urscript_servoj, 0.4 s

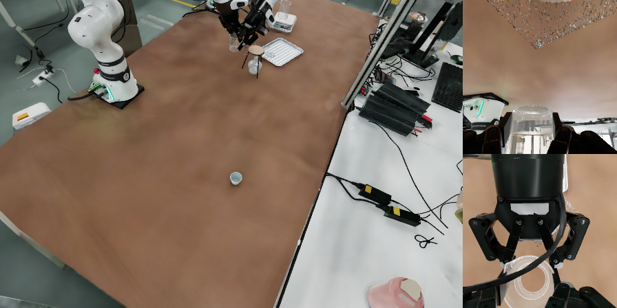R joints 14 -7 29 -140 33 152 -57, 389 -131 241, 11 40 -91, 96 -28 0, 53. L joints -25 36 -32 -102 -58 149 -73, 390 -129 198, -22 -76 -61, 96 -28 -1, 52. Camera 858 -1137 869, -22 53 -82, 88 47 7
servoj([0.2446, -0.1233, 0.5001, -2.4471, 0.5777, 2.6536, -0.9982]) # right
rq_move(101) # right
servoj([-0.4312, 0.6227, -0.5604, -1.7796, -1.0078, 2.6066, -1.2717]) # left
rq_move(105) # left

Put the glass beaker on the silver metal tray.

servoj([0.2478, -0.1237, 0.4988, -2.4498, 0.5813, 2.6608, -1.0012]) # right
rq_move(31) # right
servoj([-0.4385, 0.6182, -0.5509, -1.7806, -1.0086, 2.6019, -1.2643]) # left
rq_move(221) # left
